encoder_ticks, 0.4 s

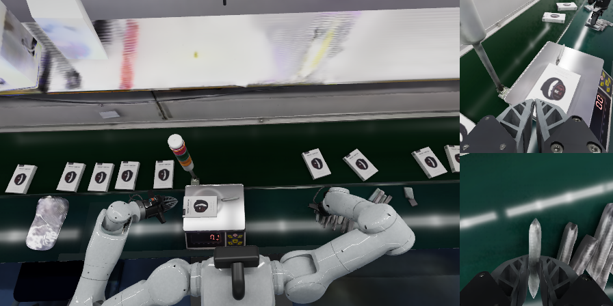R joints -123 42 65 -112 145 24 -7, 254 -426 39, 0 0 -100, -27 -96 0, 11. L joints -9 25 7 -127 -51 27 -59, 293 255 239, 35 -65 -67, -88 -47 0, 0. Camera 50 6 1267, 41 0 -91, -3 -100 -2
653,2530,2793,773,3703,2316,1966,11,1950,2335,2133,600,1462,2350,1377,0

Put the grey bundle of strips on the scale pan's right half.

706,2563,2764,754,3713,2343,1979,0,1950,2335,2133,600,1462,2350,1377,0
